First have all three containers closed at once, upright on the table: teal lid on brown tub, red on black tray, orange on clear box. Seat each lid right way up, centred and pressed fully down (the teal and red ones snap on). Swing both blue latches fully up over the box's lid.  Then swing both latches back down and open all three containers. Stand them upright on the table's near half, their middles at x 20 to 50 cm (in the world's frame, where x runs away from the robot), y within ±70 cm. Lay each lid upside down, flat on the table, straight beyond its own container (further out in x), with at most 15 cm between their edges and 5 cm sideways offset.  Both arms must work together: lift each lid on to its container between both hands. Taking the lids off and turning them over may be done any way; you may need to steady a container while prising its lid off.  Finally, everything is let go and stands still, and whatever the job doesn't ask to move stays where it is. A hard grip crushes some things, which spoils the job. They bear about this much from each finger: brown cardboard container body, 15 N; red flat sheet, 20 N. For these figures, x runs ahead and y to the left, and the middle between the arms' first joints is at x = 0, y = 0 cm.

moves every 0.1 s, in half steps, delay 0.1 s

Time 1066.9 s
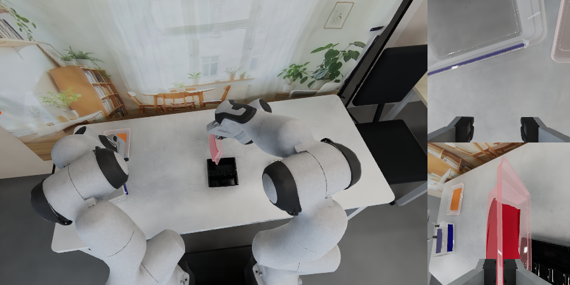C557 R503740412444582509582554518006e553634313 L395769396535594503491500600041e420644314

R469514553509498449500
R469526555507496448500
R470538559505496448500
R472548564505498446500
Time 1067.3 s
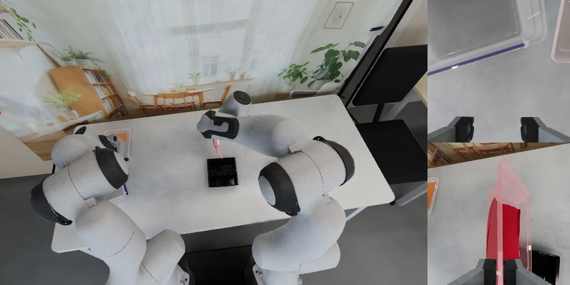C557 R499739417469594514593528522006e550635315 L395769396535594503491500600041e420644314

R474552566505498446500
R474558566505498446500
R478560564503498444500
R480564566502500442500
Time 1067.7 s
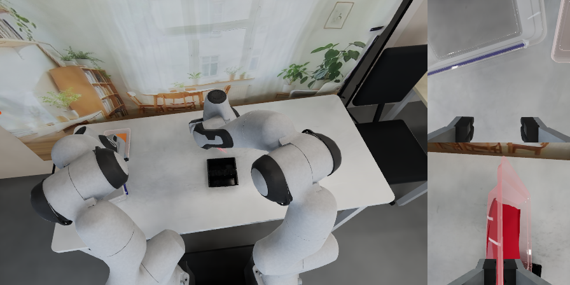C557 R495742422491598518597505525006e548638321 L395769396535594503491500600041e420644314

R481566569502500438500
R481572571504500436500
R481576573504500436500
R483582573506502436500
